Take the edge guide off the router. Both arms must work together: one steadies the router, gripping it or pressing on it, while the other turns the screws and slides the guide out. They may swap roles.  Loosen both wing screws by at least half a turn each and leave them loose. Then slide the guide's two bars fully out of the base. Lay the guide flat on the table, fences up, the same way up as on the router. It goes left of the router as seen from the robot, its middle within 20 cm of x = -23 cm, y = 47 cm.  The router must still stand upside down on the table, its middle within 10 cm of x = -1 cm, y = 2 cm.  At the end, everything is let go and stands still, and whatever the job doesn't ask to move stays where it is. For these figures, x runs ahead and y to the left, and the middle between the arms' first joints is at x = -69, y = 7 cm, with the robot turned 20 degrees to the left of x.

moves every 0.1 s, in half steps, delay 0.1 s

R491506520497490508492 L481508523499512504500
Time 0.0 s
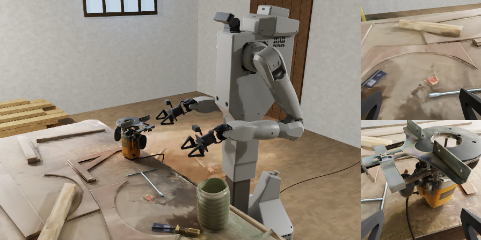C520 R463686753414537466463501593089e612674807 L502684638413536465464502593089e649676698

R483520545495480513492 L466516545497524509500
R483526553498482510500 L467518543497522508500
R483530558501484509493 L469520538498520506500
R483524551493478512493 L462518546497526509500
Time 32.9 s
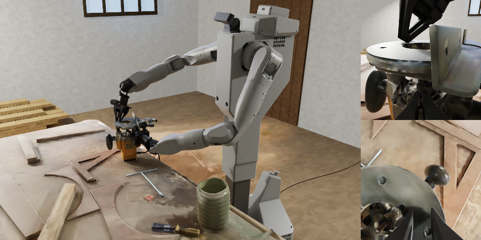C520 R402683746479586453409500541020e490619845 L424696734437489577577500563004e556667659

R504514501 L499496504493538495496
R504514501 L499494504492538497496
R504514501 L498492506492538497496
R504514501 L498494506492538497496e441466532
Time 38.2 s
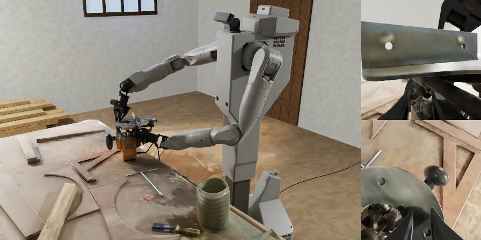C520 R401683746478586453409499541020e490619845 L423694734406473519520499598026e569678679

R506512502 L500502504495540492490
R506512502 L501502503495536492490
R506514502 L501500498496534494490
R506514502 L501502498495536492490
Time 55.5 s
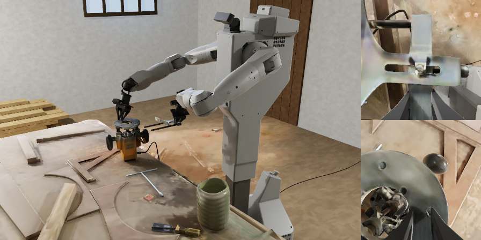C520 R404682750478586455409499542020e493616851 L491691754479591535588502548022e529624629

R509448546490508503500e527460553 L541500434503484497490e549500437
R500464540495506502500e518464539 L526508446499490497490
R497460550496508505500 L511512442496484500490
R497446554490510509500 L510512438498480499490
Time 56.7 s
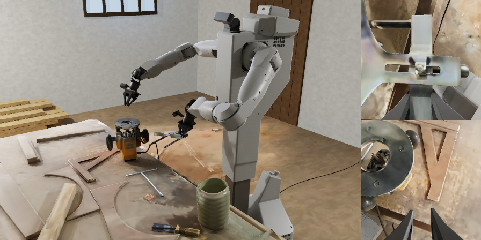C520 R410669779466580451418499557020e511601873 L499698718466591524558500581022e560632607

R495480490 L504522425498472499490e574520474
R494480493 L507522430499474497490e574522478
R497486497 L514530426499472497490
R498492499 L524538424500472496490
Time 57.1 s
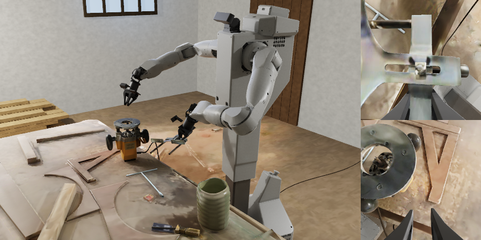C520 R410668778466580451417499556020e510602872 L497700707461590519544500590022e570633602

R499494497 L512528426499474497490
R498496499 L504522425498474499490
L503522422498472499490e561506486
L508526426499474497490e559510490
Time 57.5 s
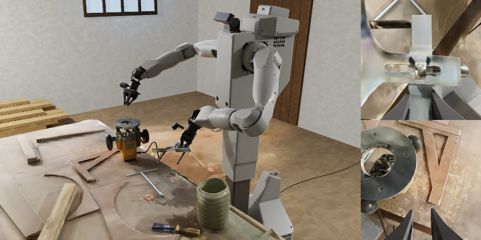C520 R410667777466579450417500556020e510602872 L498704693458590511526500596022e580633598

L516532427500474496490
L521538420498474495490
L509528422497474497490
L504524420496472499490
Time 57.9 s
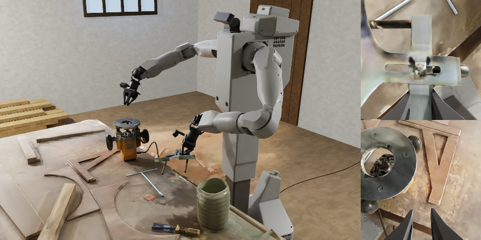C520 R410667777466579450417500556020e510602872 L500710678458591503506499600022e590633596

L505528423498472499490
L512532434499478497490
L514546439497482497490
L508556443499482497490
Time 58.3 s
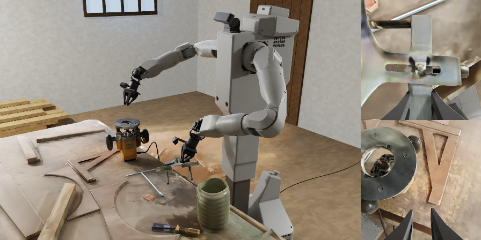C520 R410667777466579450417500556020e510602872 L500715666458590496489500599022e595633595

L506552453499486497490
L507554458499490497490
Re497490501 L506560462498490499490
Re497488501 L506560462496490499490
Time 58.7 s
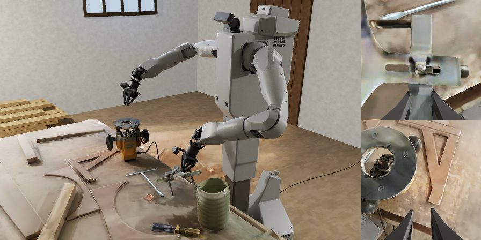C520 R410667776466579449417500556020e510601872 L500725658458590492480499598022e597634595

R496492500 L510562467497492497490
R496490500 L508558479501494498490
R503506503 L504548482
R504508501 L507542488498498499490
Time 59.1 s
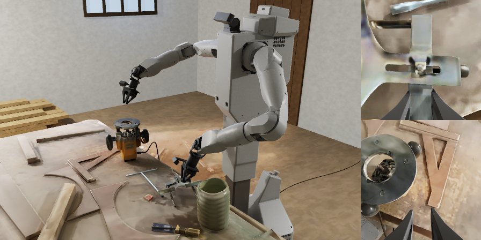C520 R409664776465578449417499556020e509600872 L500735653459591490475499597022e598636597

R504506500 L505536491
L505532498
L507522498
L505518498
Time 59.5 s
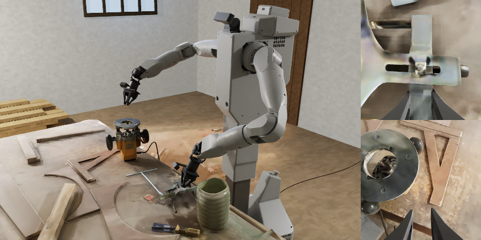C520 R410666776466579449417500556020e510600872 L500741651459590489474500597022e597639598

L508520496
L509522499
L510522502
L514524503
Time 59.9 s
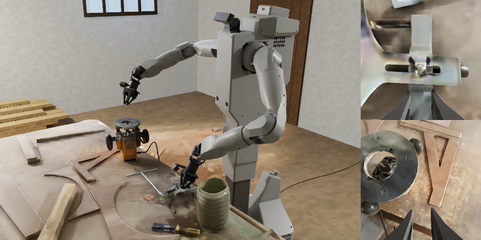C520 R410665776466579449417500556020e509600872 L499742651458590487474501596022e597640599

L514526503
L515524506
L518520504500500494490
L518518502500500494490
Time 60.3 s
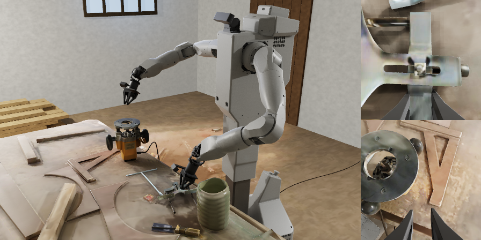C520 R410666776466579449417500556020e509600872 L498743651457589488474500596022e596640600

L518516502
L519516501
L518516502
L513512500
L511510500
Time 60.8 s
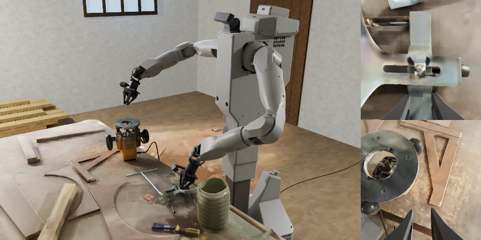C520 R410666776466579449417500556020e509600872 L498743651457589488473501596022e596640600

L507506498
L507506498
L506504500
L506504500
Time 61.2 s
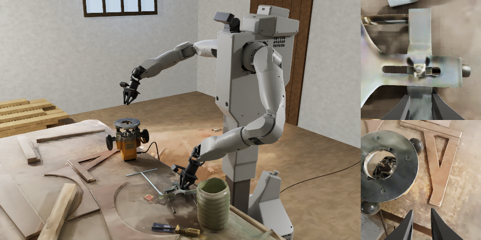C520 R410666776466579449417500556020e509600872 L498744651457590488474500596022e596641600

L504502500
L504502500
L504502501
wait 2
L502502501500500500524
L502502501500500500524
L500500500500500500521
L490492498
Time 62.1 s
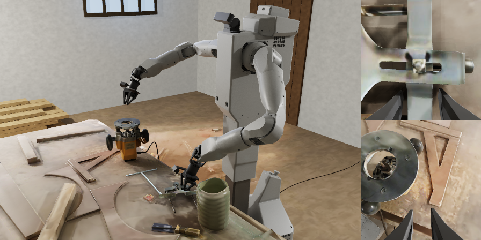C520 R410666776466579449417500556020e509600872 L500745651459591488474500597042e596641600

L491492497
L492494499
L496496499
L508472503
L519446505
L523422506
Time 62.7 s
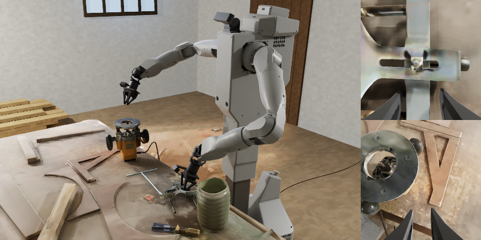C520 R410666776466579449417500556020e509600872 L502741654459591489474500597043e598639599

L520414497
L511402493
L506394496
L505390498
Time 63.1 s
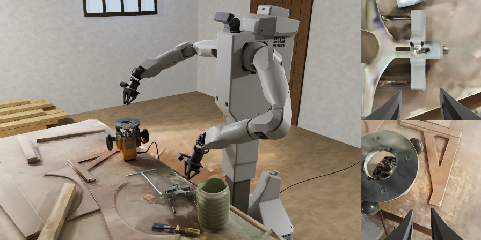C520 R410666776466579449417500556020e509600872 L506723654459591489474500597043e602632594

L507388498e527462478
L503432497e521480489
L503478499
L513512499
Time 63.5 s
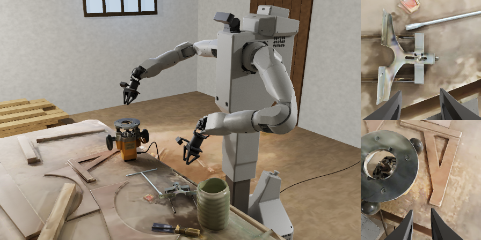C520 R410666776466579449417500556020e509600872 L504706653457589488473500596043e605626591

L510508502
hold
hold
hold
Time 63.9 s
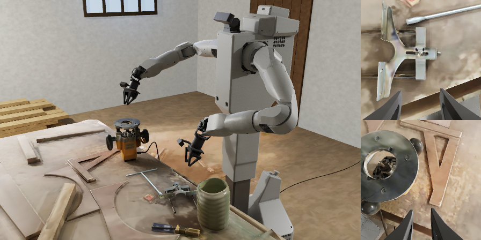C520 R410666776466579449417500556020e509600872 L506708653458590488474501596043e606626591

hold
hold
hold
hold
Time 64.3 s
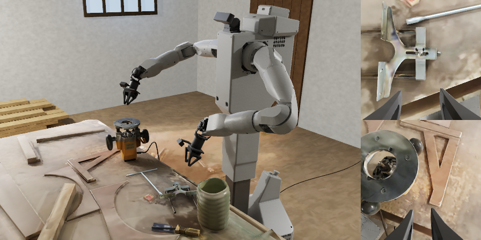C520 R410666776466579449417500556020e509600872 L506708653458590488474501596043e606626591

hold
hold
hold
hold
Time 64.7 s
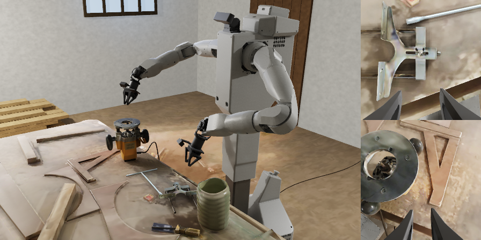C520 R410666776466579449417500556020e509600872 L506708653458590488474501596043e606626591

hold
hold
hold
hold
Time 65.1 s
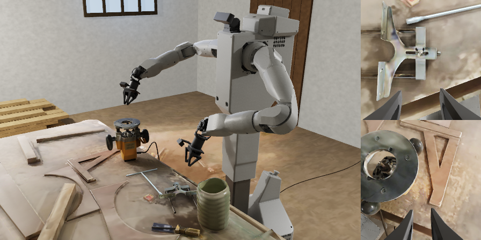C520 R410666776466579449417500556020e509600872 L506708653459590488474501596043e606626591

done
